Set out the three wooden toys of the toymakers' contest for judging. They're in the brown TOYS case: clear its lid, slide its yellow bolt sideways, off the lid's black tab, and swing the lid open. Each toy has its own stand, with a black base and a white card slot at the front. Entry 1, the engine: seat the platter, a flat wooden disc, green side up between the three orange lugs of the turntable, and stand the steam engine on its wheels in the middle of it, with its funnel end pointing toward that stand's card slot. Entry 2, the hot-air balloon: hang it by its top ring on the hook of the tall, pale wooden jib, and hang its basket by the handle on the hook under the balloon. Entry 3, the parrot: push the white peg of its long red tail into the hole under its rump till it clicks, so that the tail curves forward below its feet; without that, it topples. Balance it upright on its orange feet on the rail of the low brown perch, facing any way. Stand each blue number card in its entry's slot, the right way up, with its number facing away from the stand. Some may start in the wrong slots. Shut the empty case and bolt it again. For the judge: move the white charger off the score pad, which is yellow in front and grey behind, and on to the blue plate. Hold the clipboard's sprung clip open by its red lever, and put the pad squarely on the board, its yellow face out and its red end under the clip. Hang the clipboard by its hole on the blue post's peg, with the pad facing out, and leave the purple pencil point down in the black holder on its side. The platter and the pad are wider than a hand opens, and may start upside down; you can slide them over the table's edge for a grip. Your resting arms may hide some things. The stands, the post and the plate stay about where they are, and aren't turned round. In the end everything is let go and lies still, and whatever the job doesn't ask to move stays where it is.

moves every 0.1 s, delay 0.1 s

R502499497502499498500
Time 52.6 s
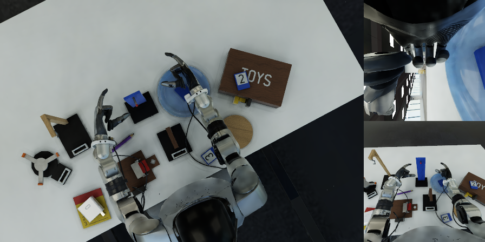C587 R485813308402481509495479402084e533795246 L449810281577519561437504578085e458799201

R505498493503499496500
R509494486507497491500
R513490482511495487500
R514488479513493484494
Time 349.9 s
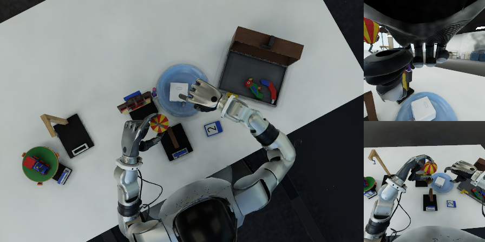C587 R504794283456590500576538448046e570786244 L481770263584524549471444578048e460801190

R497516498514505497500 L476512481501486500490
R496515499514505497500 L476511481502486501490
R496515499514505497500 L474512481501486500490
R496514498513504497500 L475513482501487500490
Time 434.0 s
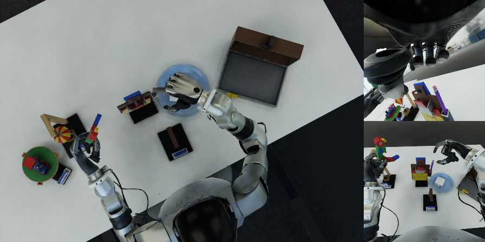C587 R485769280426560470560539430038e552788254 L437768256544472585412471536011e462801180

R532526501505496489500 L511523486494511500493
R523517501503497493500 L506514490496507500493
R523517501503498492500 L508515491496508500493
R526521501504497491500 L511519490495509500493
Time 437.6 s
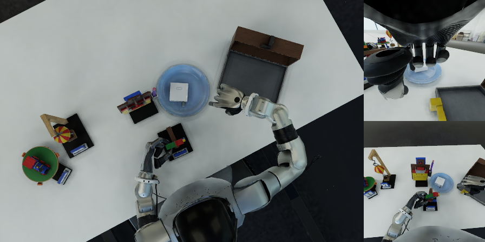C587 R529810280484597483588507454038e577782240 L489811250592499540460491591011e476802172

L500502499
L500502499
L500502499
hold
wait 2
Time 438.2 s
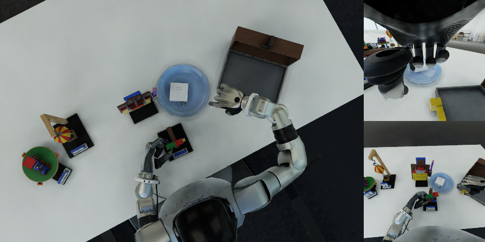C587 R529810280484597483588507454038e577782240 L489811249591499541459492591011e476802172

hold
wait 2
L500500500501500499493
L500501501501500498493
L500501501502500496493
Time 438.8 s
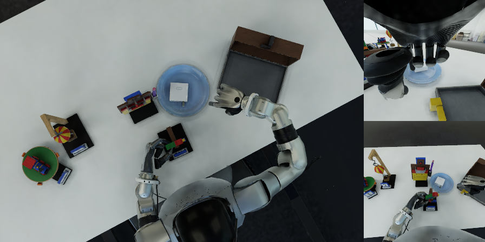C587 R529810280484597483588507454038e577782240 L489812249591498541459493591011e476802172

L499501501502500495493
L499501500502500495493
L500501500502500496493
L501501500
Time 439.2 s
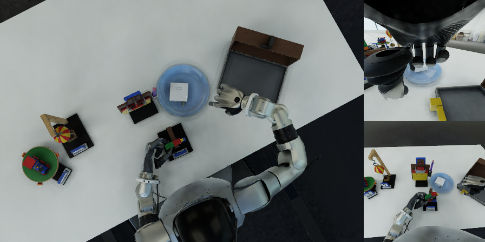C587 R529810280484597483588507454038e577782240 L489812250590492542458494590011e477802173

L501502500
L500503500
L500503500
L500503500
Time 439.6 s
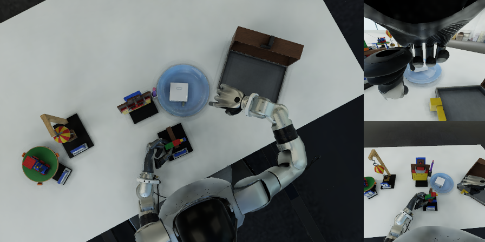C587 R529810280484597483588507454038e577782240 L489813249590490542458494590011e477802174

L500502500
hold
hold
hold
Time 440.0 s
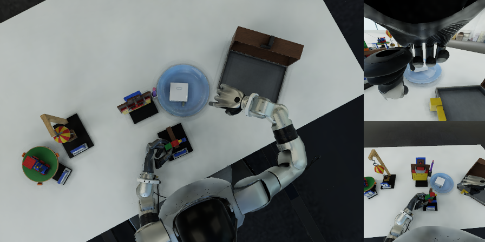C587 R529810280484597483588507454038e577782240 L489814249590490542458494590011e477802174

hold
R501492504501502499507 L500500501500500500514
R502485507501504497507 L501500501500500500510
R503473512501507496509 L500500500500500500514
R504465515501508495507 L500500500500500500510
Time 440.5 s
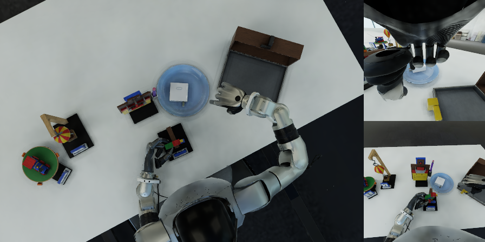C587 R530806282486598484587504450044e578779241 L489814250590490542458493590017e477803174

R504464516501509496505 L500500500500500500506
R506465517501510495507 L500500500500500500511
R508465518501512494506 L500501500500500500511
R509463519501513493500 L500500500500500500507
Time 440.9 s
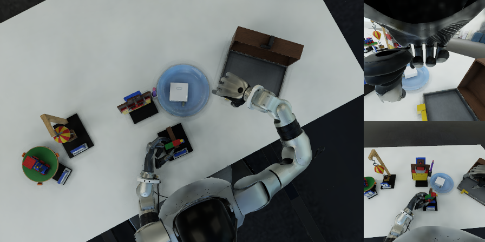C587 R532795287491599487582500442050e578774244 L489814250590490542458493590027e477803174

R511465519500515493507 L500500500500500500505
R512467519499516493507
R513472518499515494505
R515474519499517493507 L498499499
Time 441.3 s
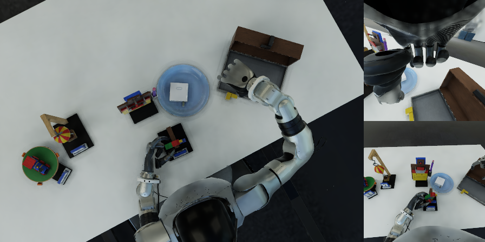C587 R535782294497600491571495430055e577767249 L489814250590490542458493590031e477803174

R517474521499518492506 L496499498
R516480518499516493500 L496499498
R519483518498518493507 L489499495
R522482520498521492507 L483497492
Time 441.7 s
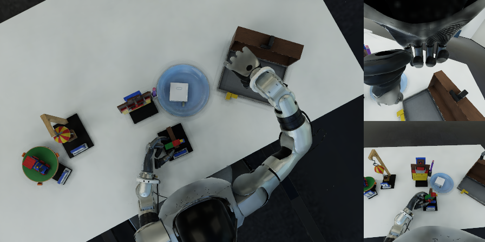C587 R538772300502600491559491420061e573761254 L488814249590489541458493590031e476802174

R523479523500524491509 L474495488
R525485523499524491507 L468494485
R525493521499524491508 L463491484
R525496519499523492506 L461488483
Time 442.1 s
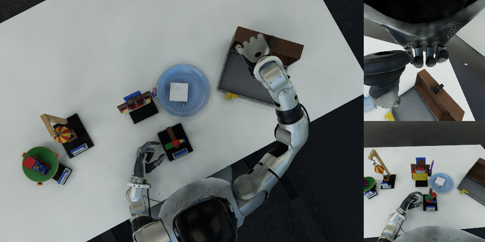C587 R546764308509599490533488406071e569755257 L479812244591490541458494591032e471800171

R518499513499517494500 L470490488500499500500
R519501513500518495507 L471485489
R521504514500520494507 L470481488
R524507516501523494507 L471482489
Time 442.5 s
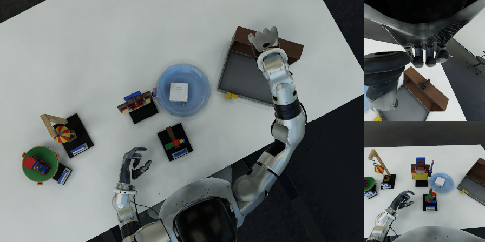C587 R552764312512599488514486402076e567754259 L470809241591490541459494591032e466798168

R526511516502524495505 L477485492
R528517514502525495500 L486492496
R528521512503525496500 L491496497
R528527510503524496500e500508500 L495499499
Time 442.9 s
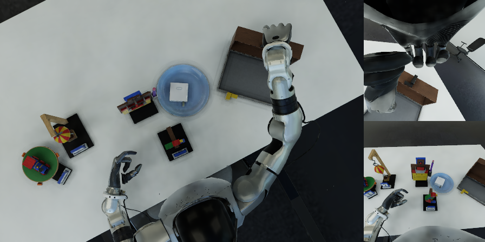C587 R560768317512598486487487402080e565754260 L464804238591489541458494591032e463795166

R526528508504522497500 L495499499
R519522506503516497500 L495499499
R515520504502512498500 L495499499
R512517503502509498500 L497500499
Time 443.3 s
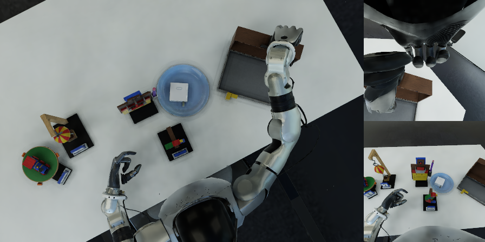C587 R568777319510598486464490407080e565758260 L464804238591489541458494591032e462795166

R512517502502508498500
R510513502502507498500
R508509502502506498500
R506506502502504498500
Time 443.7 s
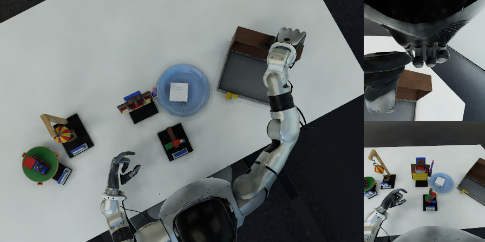C587 R572784320509599486456491411080e565760260 L463804238590489542458494590032e462795166

R505505501501503498500
R504505501501503498500
R504506501501503498500
R505506501501503498500
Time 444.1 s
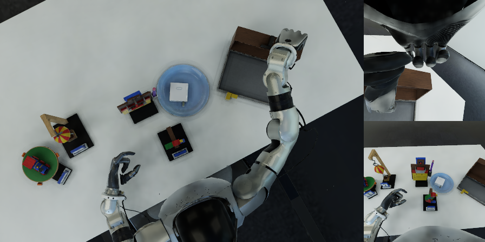C587 R573786320508599487453492412080e565762260 L463804238590489542458494590032e462795166

R504505501501503498500
R503502501
R502500501
R502499502
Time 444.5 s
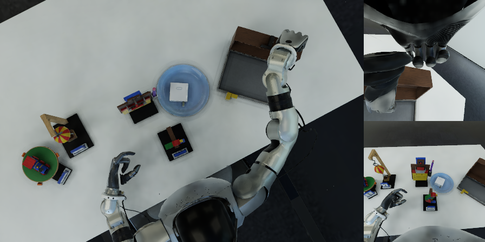C587 R573788320508599487451492413080e565763260 L463804238590489542458494590032e462795166

R502499501
R501498501
R500497501
R500498501
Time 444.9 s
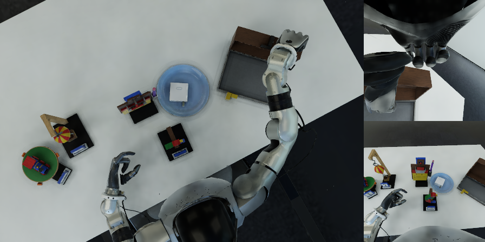C587 R574788320509599487450493413080e565763260 L463804238590490542458494590032e462795166

hold
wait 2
R500503499
R500506498
R500512497
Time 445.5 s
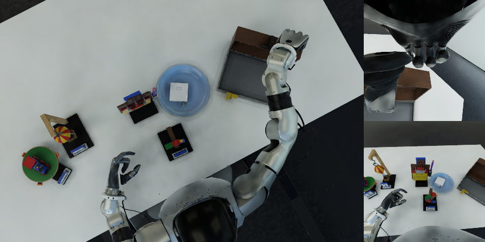C587 R574788320510599487450494414080e565763260 L463804238590490542458494590032e462795166

R499515496
R498514493502499501500
R497511491502498502500
R496503486504496504500
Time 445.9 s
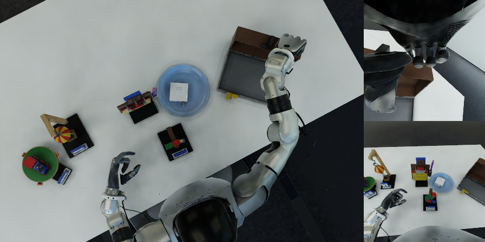C587 R574794318511598487451494413080e567766258 L463804238590490542458494590032e462795166

R495498481504494506500
R493496473505491508500
R490495470507489510500
R488496467508488512500
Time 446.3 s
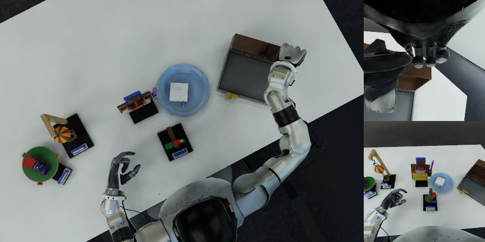C587 R575795310509599491457496410080e576767250 L463804238590490542458494590032e462795166

R485496467509487513500
R485498468510486514500
R485499470511486513500
R488500474513486513500
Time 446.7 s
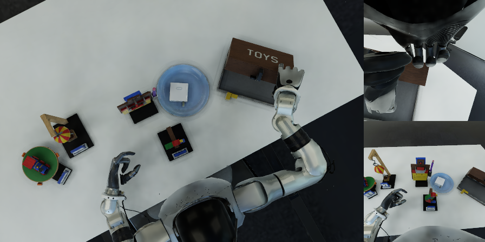C587 R573800295497600496470495405080e585767235 L463804238590490542458494590032e462795166

R490502475513486511500
R493508476512486510500
R494513476511486508500
R495519477510486508500
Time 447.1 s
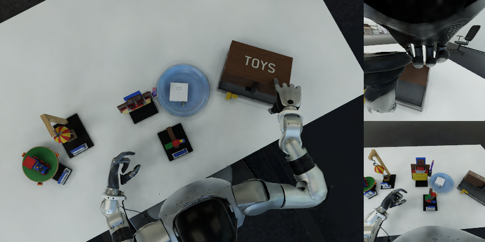C587 R570804286482598507484504401080e587774218 L463804238590490542458494590032e462795166

R496522479508486507500
R498516486505490505500
R500516488503492504500
R501516489502494504500
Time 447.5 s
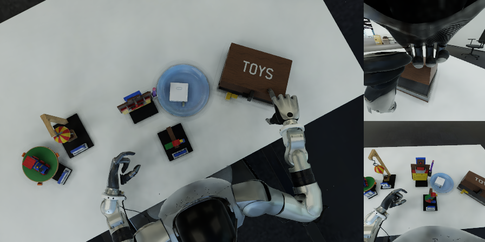C587 R569811280473595514497513401080e585777208 L463804238590490542458494590032e462795166

R502518488502495504500
R502514490501496503500
R503512490501497502500
R503510491500498502500
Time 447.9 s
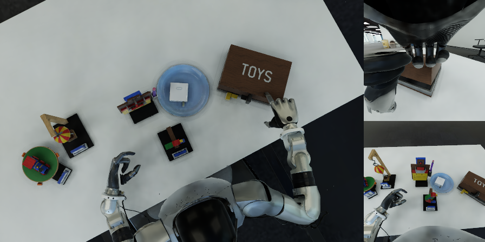C587 R568815278468593515503517402081e584779206 L463804238590490542458494590032e462795166

R503510492500498502500
R503510493500498502500
R503508493
R503507493500499502500
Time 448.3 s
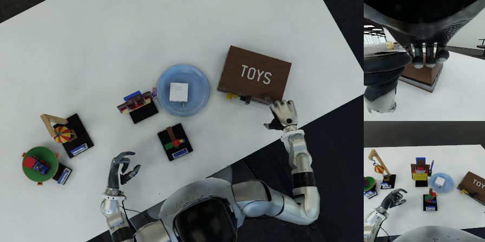C587 R568819277465592516506519402081e584779206 L463804238590490542458494590032e462795166

R503506494
R504505494
R504503495
R503502495
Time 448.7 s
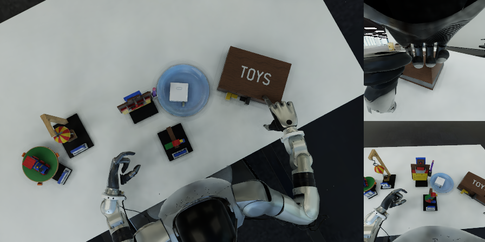C587 R568820276464592516507520402081e584779206 L463804238590490542458494590032e462795166

R503502495
R503502495
R503501496
R503501496
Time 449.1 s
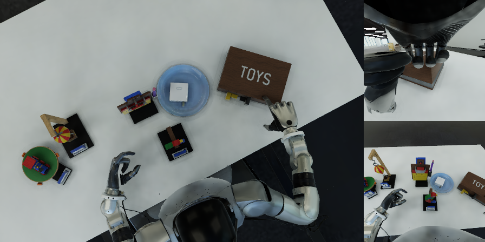C587 R568820276463592517507521402081e584779206 L463804238590490542458494590032e462795166

R503501497
R502501497
R501501498
hold
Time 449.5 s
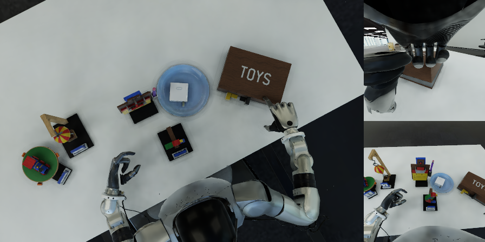C587 R569820275464592516507520402081e584779205 L463804238590490542458494590032e462795166

hold
hold
R502497500
R503493500
R505482501
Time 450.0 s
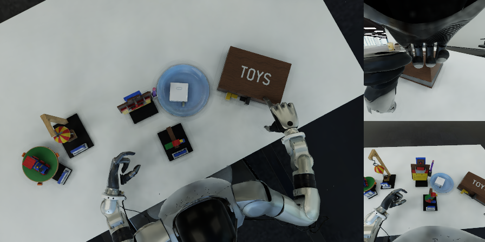C587 R569820275463592516507519402081e584778205 L463804238590490542458494590032e462795166

R507472503500499499500
R499468506500495497500
R490470508500492495500
R479481507499488492500
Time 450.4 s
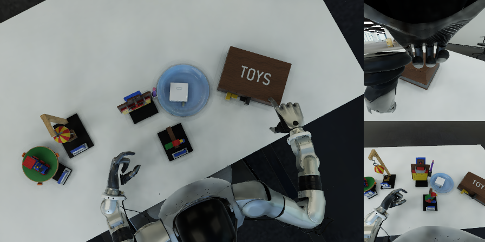C587 R571814274467594510509514401081e586774205 L463804238590490542458494590032e462795166

R473489506499486490500
R470495505501483488500
R469498503503482487500
R471498502504481486500
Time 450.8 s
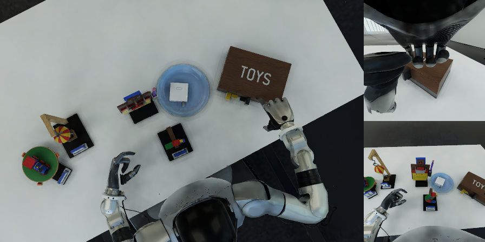C587 R562811275479598502528508404081e588772210 L463804238590490542458494590032e462795166

R472498503504482486500
R474498503503483484500
R475498503503485484500
R477498502501487482500
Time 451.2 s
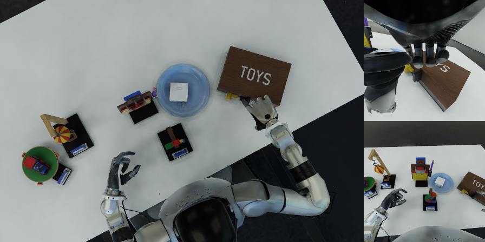C587 R554811275494600500545503411081e588771215 L463804238590490542458494590032e462795166

R478498502500490481500
R480498502499493479500
R482499501499495479500
R485501500498498478500
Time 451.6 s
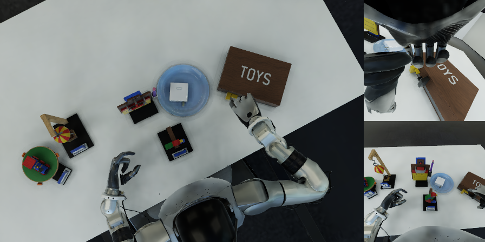C587 R546810275520598498554487417081e586772228 L463804238590490542458494590032e462795166

R487502499498500478500
R488505501498501480500
R488507503498502482500
R492509509499501488500
